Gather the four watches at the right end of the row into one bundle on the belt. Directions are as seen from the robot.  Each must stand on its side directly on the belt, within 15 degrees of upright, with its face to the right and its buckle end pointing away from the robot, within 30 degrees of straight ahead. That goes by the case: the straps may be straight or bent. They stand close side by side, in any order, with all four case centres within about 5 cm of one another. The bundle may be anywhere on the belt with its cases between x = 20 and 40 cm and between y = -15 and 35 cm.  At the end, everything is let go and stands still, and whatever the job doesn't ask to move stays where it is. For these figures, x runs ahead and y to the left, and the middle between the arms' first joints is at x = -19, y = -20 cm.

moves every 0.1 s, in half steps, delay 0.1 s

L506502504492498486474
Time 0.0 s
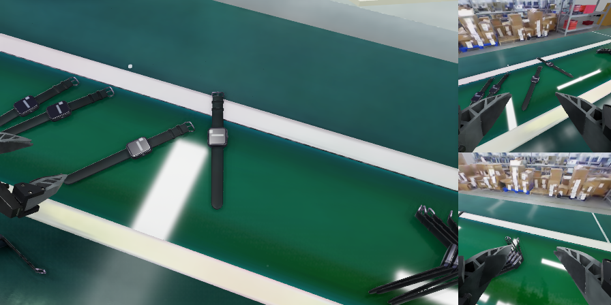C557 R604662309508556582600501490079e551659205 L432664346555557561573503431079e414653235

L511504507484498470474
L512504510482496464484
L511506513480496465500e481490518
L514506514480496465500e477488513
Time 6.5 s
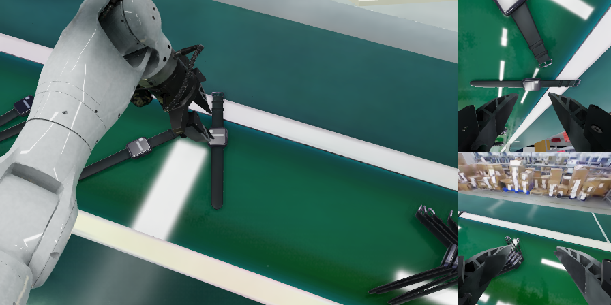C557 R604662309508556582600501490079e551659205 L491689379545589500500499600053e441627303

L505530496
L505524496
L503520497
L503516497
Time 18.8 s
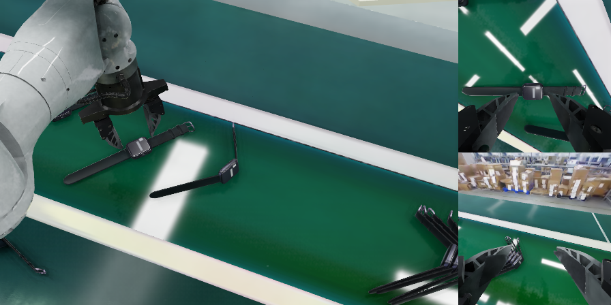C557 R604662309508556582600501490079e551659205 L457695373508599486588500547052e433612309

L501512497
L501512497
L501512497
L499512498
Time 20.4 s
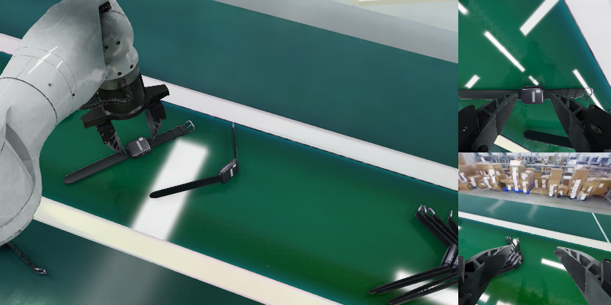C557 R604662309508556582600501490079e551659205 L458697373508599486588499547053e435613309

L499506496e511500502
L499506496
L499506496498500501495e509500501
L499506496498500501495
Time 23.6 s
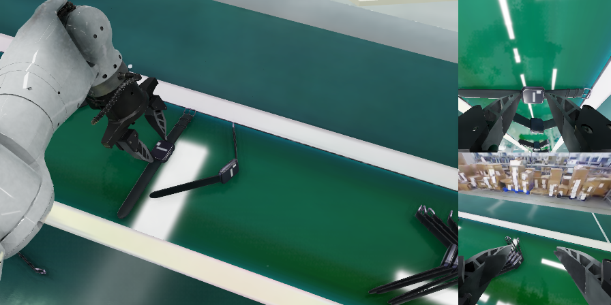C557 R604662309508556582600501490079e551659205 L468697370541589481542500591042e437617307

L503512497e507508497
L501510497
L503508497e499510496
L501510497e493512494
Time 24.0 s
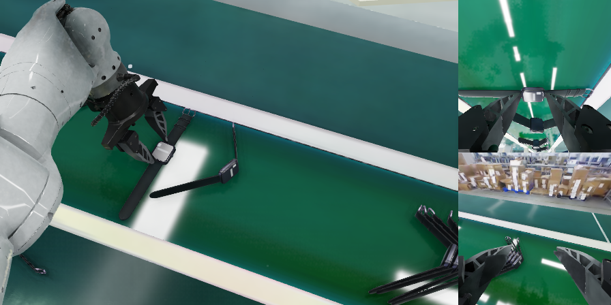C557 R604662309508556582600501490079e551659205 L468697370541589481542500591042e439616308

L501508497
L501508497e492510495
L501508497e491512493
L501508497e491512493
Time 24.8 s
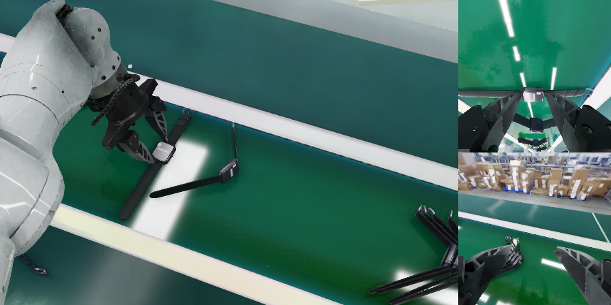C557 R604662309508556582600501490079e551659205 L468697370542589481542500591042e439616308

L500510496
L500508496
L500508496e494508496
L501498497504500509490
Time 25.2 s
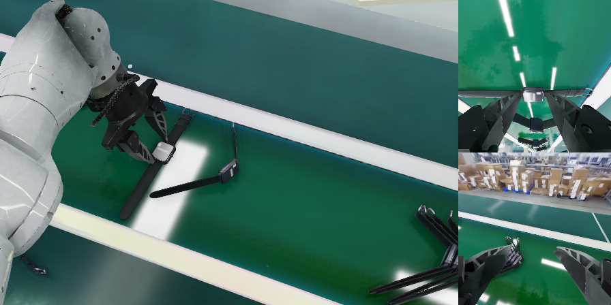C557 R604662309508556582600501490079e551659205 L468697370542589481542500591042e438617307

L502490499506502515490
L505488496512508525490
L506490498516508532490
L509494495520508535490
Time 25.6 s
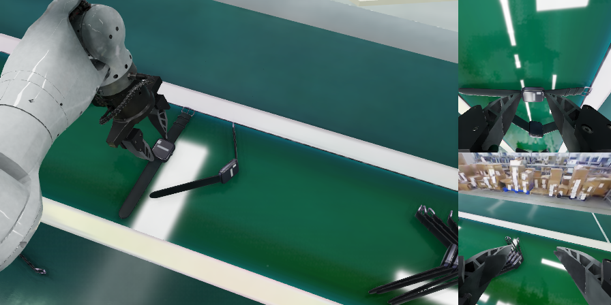C557 R604662309508556582600501490079e551659205 L468696371529595486543500590042e432621305

L509496495518508536490
L511496494518508536490e488488502
L511494494518508536490e492480507
L506494498520508537490
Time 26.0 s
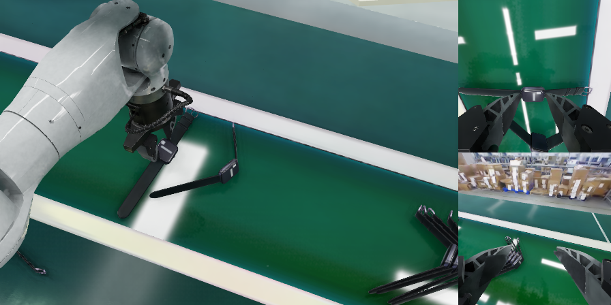C557 R604662309508556582600501490079e551659205 L470695370503600498546500589042e429622303

L507494497520508535490
L511494494519508533490
L511494496519508533490e521476516
L511496496519508533490e526464522
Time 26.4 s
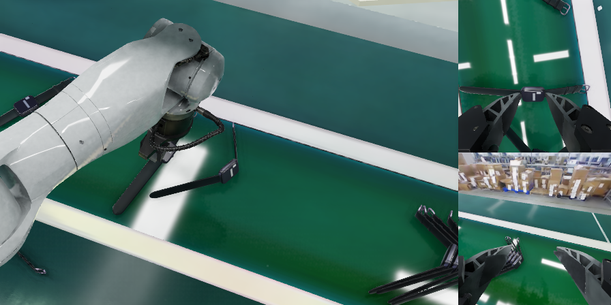C557 R604662309508556582600501490079e551659205 L470694369478597512549500587042e431620305

L506492500520508537490
L506492500522508536490
L506492500522506535490
L503494501522504536490
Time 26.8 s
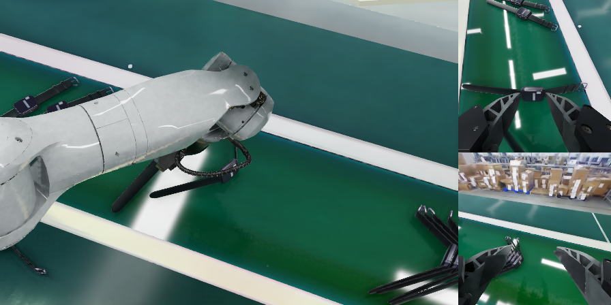C557 R604662309508556582600501490079e551659205 L472693369457586527553500585042e438613309

L499492503522504536490
L496492506522504536490
L494492507522502536490
L498490505525500538490
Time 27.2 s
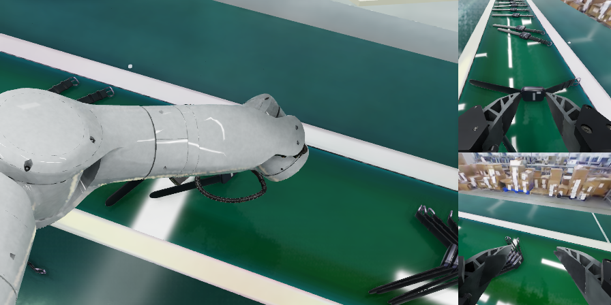C557 R604662309508556582600501490079e551659205 L472693368439569539554500584041e453607311

L497488508525502538490
L504480505519508527490
L509476501513512517490
L515474494505512507490
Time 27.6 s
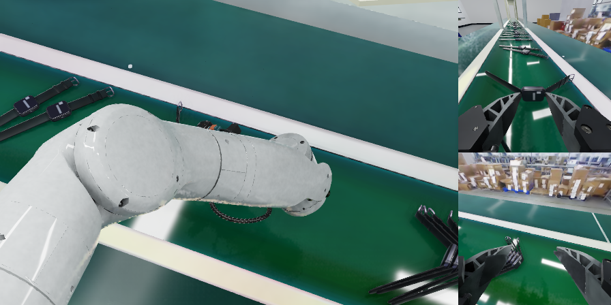C557 R604662309508556582600501490079e551659205 L473691368428548550557500582041e469604308

L518476491501514502490
L522478492500512500490
L522482492501508502490e518470497
L542478486503512501490e533468492
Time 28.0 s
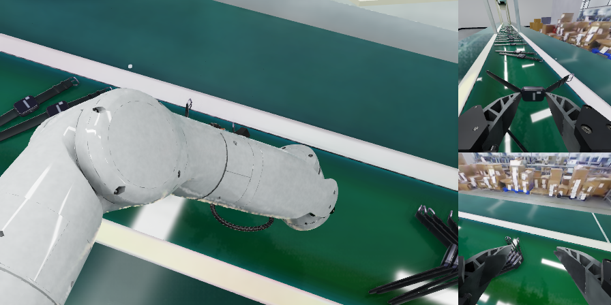C557 R604662309508556582600501490079e551659205 L477688365431548555563501578041e472599308

L562470483503518501490
L567470479502518499490
L546480485500510500490
L530488489500506500490
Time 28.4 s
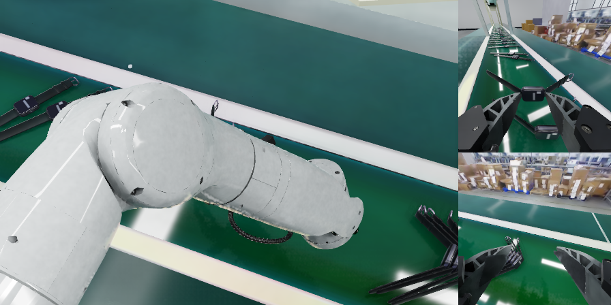C557 R604662309508556582600501490079e551659205 L487683362437547562570500571041e477594307

L524492491
L545494479
L562496470502502499490
L572496469502506499490
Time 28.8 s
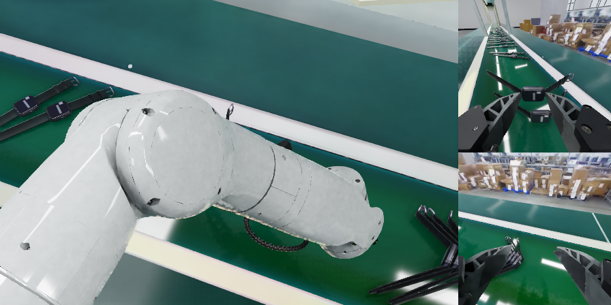C557 R604662309508556582600501490079e551659205 L496682358439547563572500569041e483594303

L544498481
L525504488
L515510490
L518518485497500499490
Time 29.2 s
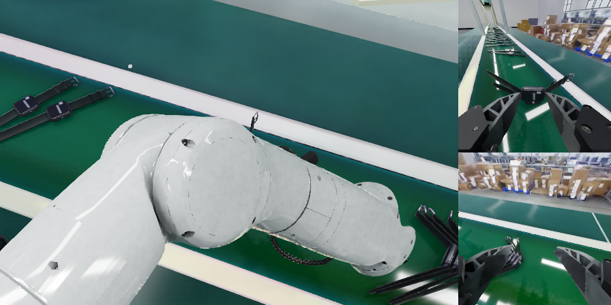C557 R604662309508556582600501490079e551659205 L502682355440547565573500568041e489595300

L514522486
L509526490
L507528495
L501528502499500498490
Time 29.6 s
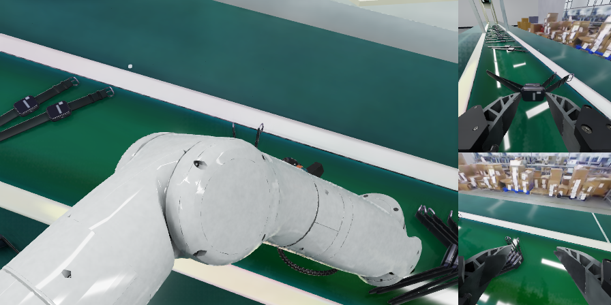C557 R604662309508556582600501490079e551659205 L504687352440548564573500569041e490599298

L498526505
L492520507497498499490
L489514511497498497490e479518512
L489510511e477514513
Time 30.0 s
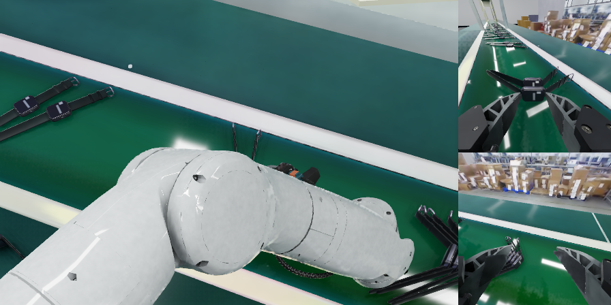C557 R604662309508556582600501490079e551659205 L504692354441549564573500568041e489603298

L492510501497496497490
L496506501
L494502507
L492502507
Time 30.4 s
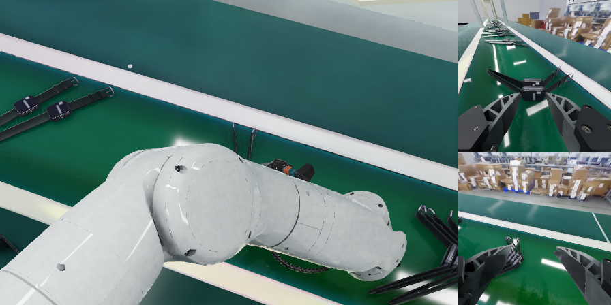C557 R604662309508556582600501490079e551659205 L502693355440551562572500570041e487605299

L494502507
L494502507
L496502506
hold
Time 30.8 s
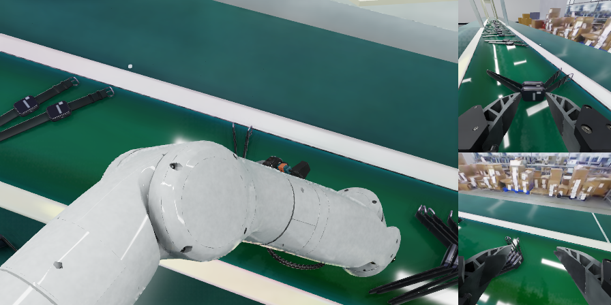C557 R604662309508556582600501490079e551659205 L500694356440551562572500570041e486605300

hold
hold
hold
L501498502500500500514
L501500502500500500512
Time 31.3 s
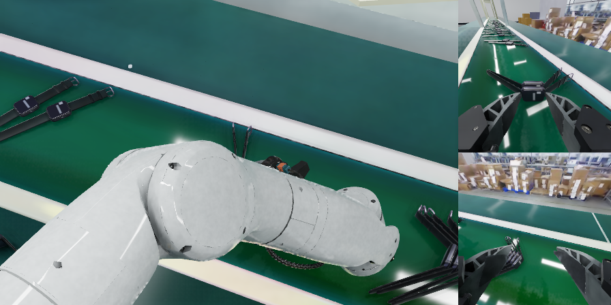C557 R604662309508556582600501490079e551659205 L500694356440551562572500570044e486605300

L500500500500500500509
hold
hold
hold
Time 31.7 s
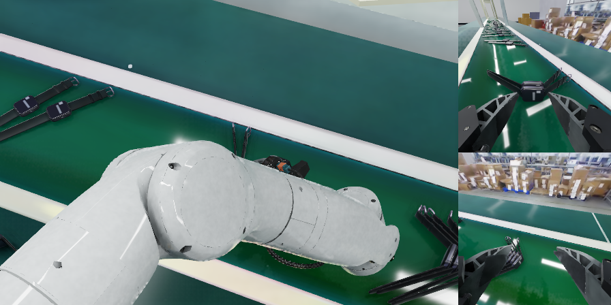C557 R604662309508556582600501490079e551659205 L500694356440551562572500570052e485604300

L505492496497500497500
L509482490493500494500
L509474495490500491500
L505474496489500487500
L504462499482500481500
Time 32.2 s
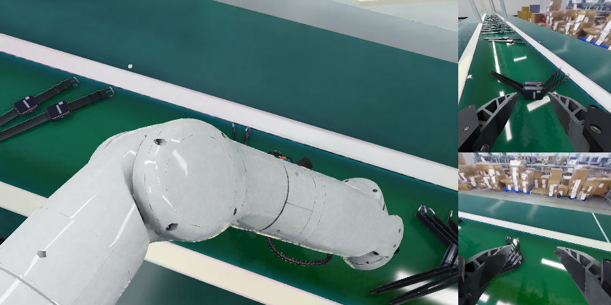C557 R604662309508556582600501490079e551659205 L501691355443557559572500570052e482600303

L504452499476500477500
L503458503482500481500
L504476500489500489500
L503492497496500495500
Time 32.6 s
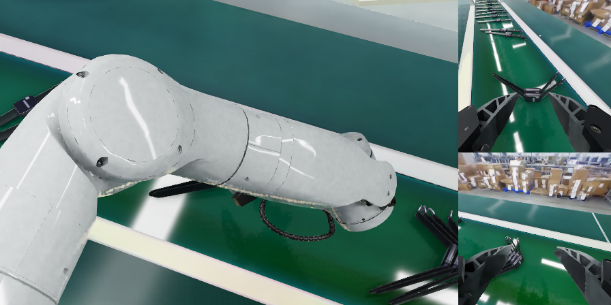C557 R604662309508556582600501490079e551659205 L501683355450570551572500570052e472590309

Le491506504
Le493510503
L500504494
L500502496
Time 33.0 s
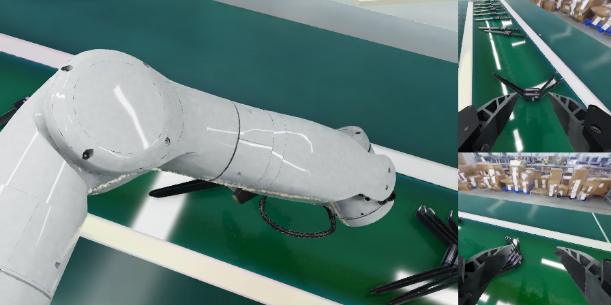C557 R604662309508556582600501490079e551659205 L502682355452571551572499570052e470590310

hold
hold
hold
L497500503e498502501
L492500518498502501500e491502504
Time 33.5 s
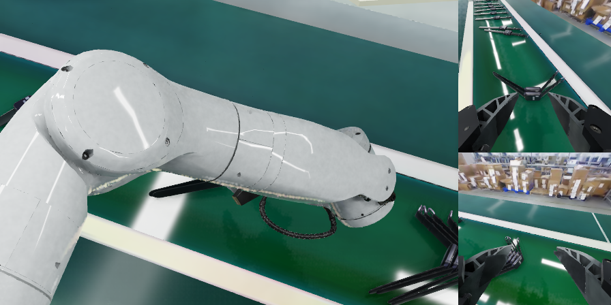C557 R604662309508556582600501490079e551659205 L502683355452572550572500570052e469591310

L479500536496504501500e481504507
L467500555494504500500e469504509
L455502568492506501500e461506510
L444502579491506499500e453506511
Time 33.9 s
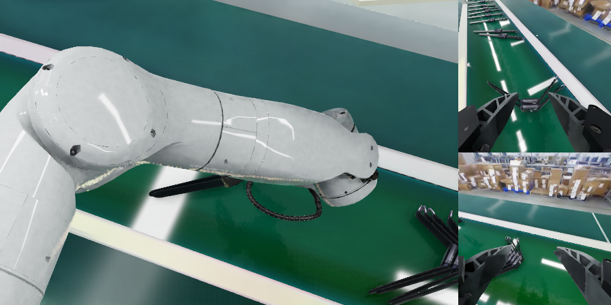C557 R604662309508556582600501490079e551659205 L497683363453573549574503567052e465591311

L431506584490508497500e445508512
L417508587488508496500e438508511
L403510584485508495500e434508508
L394512581485506493500e433508504
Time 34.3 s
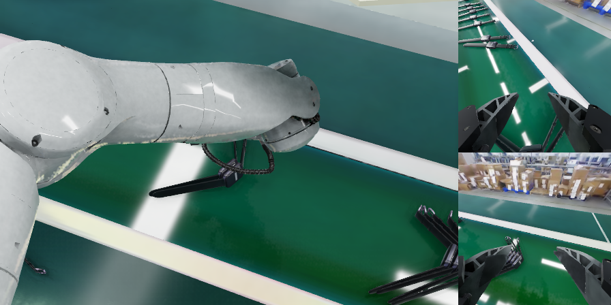C557 R604662309508556582600501490079e551659205 L481685382458579545580509559052e452593313

L386514571484506491500e430510501
L379516559483506489500e428508497
L374514545482504487500e427506493
L373512531484504485500e428506491
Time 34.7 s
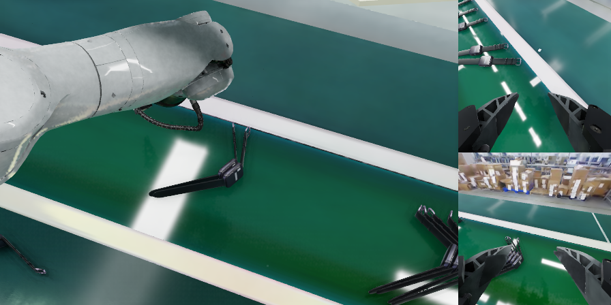C557 R604662309508556582600501490079e551659205 L457688394467587536584510553052e438594313

L377512519485502482500e431506487
L381510507485502482500e437506485
L390506499485500482500e445506484
L401502492487500483500e451504484
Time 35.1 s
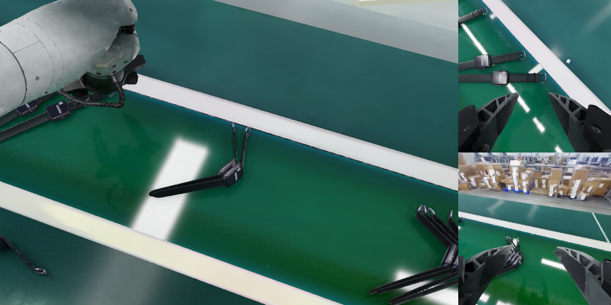C557 R604662309508556582600501490079e551659205 L437690395478594527587506549052e427595311

L417500489491498486500e458502486
L432500485493498488500e465502487
L453500488494500489500e475502490
L469500492496500495500e487502494
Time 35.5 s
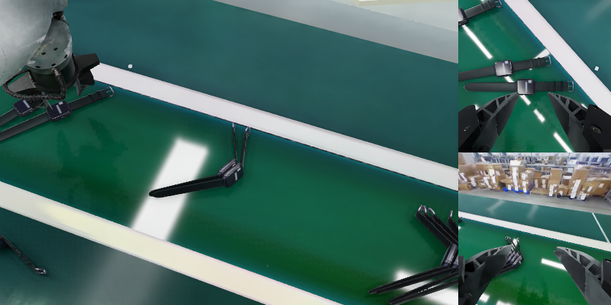C557 R604662309508556582600501490079e551659205 L420690392488597520587501549052e419595308

L489500500e495500498
hold
hold
hold
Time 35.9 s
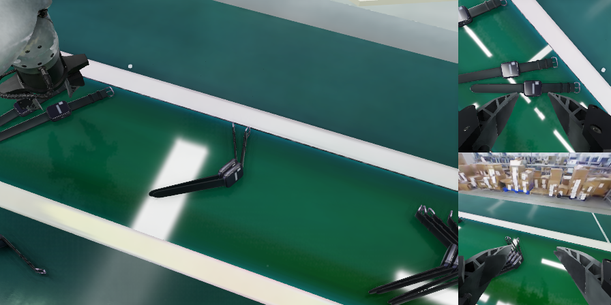C557 R604662309508556582600501490079e551659205 L419690392489597519587501549052e418596307

hold
L499512503
L497522503
L494526502
L494522502
L494518502
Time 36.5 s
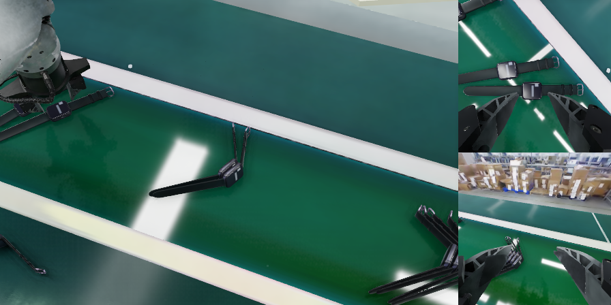C557 R604662309508556582600501490079e551659205 L419694393489597519587500549052e420598308

L496514501e501522497
L496512501e500520496
L503512501
L496510501
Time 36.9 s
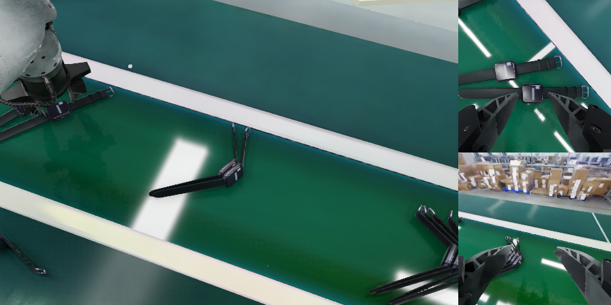C557 R604662309508556582600501490079e551659205 L418697393489597519587500549052e421602308

L498510501
L498508501
L500506500
L499504498
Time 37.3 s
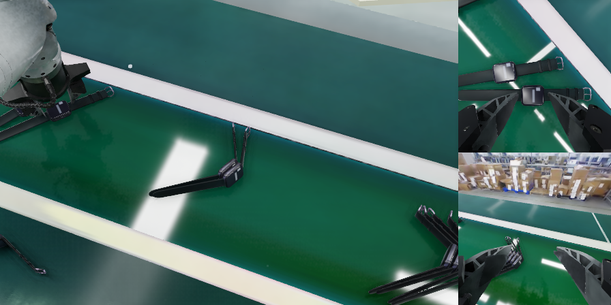C557 R604662309508556582600501490079e551659205 L418697394489597520587500549052e423603308

L501504497
L501506497
L501504497
L499504498
L499504498
L501504497
L501506497
L499504498
L499504498
L501504497
L501504497
L499504498500500500495
L499504498500500500495
L501504497500500500495
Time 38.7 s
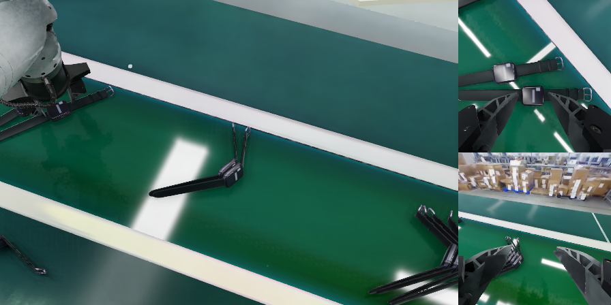C557 R604662309508556582600501490079e551659205 L418697394489597520587500549051e423603308

L500506496500500500494
L500506496500500500495
L501506497499500498494
L503504497497500499494
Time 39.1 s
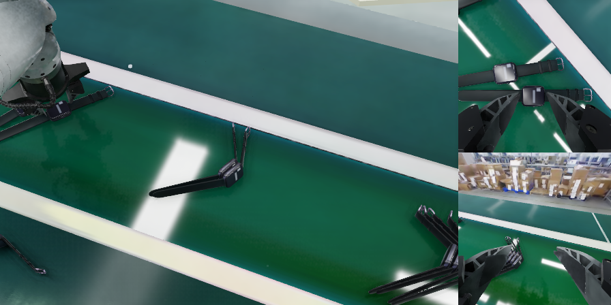C557 R604662309508556582600501490079e551659205 L417697394489597520587500549046e422603308

L503504497498500501494
L503506497500502500494
L503506497500502500494
L503504497500500500495
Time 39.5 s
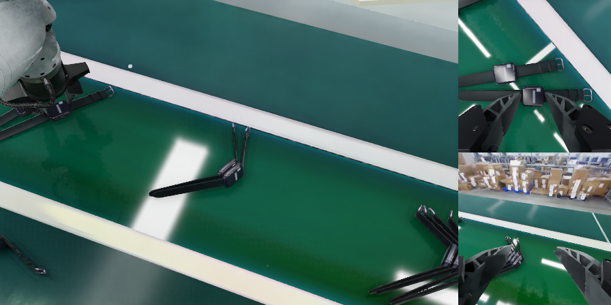C557 R604662309508556582600501490079e551659205 L417697394489597520587500549042e423603308

L502504495498500501495
L509498495497498499507
L512492493495496498500
L539492485488490492500
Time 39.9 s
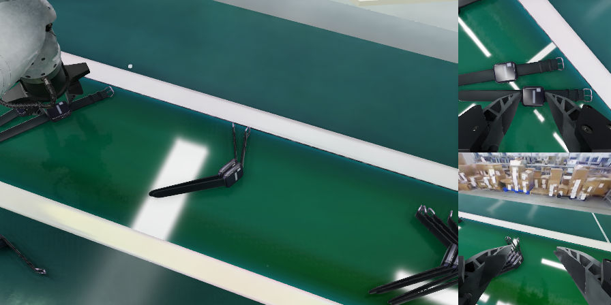C557 R604662309508556582600501490079e551659205 L418697393489598519587500550042e423603308

L563492480482482487500
L553496487486484490500
L549498484489484493500
L554498478488478492500e517514500
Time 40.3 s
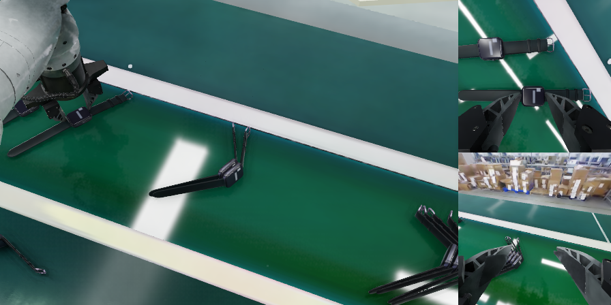C557 R604662309508556582600501490079e551659205 L428697389494600508581500559042e431605310

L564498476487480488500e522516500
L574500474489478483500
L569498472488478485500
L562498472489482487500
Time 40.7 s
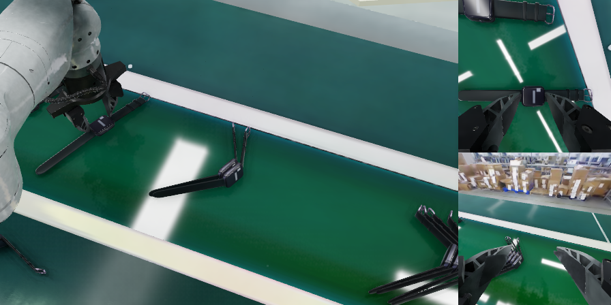C557 R604662309508556582600501490079e551659205 L441696384501600499571500570041e434608310

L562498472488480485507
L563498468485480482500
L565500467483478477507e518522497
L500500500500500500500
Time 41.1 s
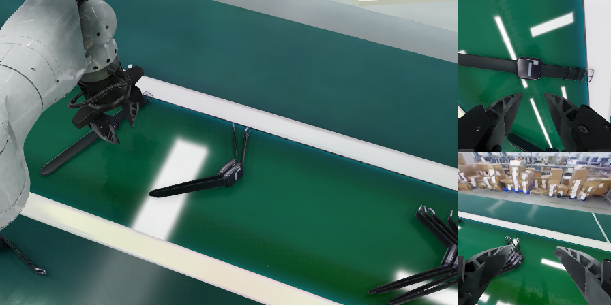C557 R604662309508556582600501490079e551659205 L453696378513599490561500580038e434609310

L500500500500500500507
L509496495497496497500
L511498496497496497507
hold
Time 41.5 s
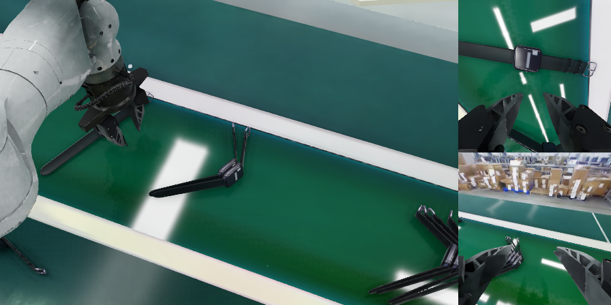C557 R604662309508556582600501490079e551659205 L455696377515598489559500581034e435610309

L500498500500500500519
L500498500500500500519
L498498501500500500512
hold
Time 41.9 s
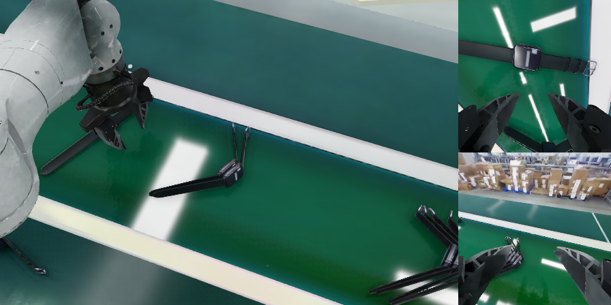C557 R604662309508556582600501490079e551659205 L455696377515598489559501581052e435610309

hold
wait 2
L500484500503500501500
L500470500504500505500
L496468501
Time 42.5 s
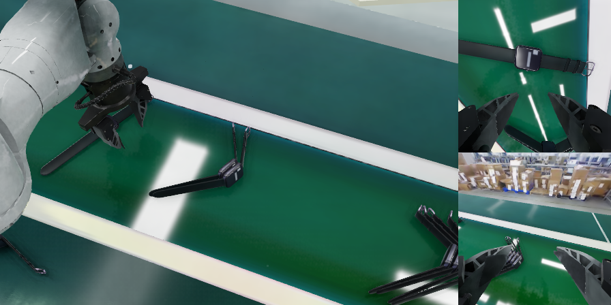C557 R604662309508556582600501490079e551659205 L454694377514599490559500581052e433610309

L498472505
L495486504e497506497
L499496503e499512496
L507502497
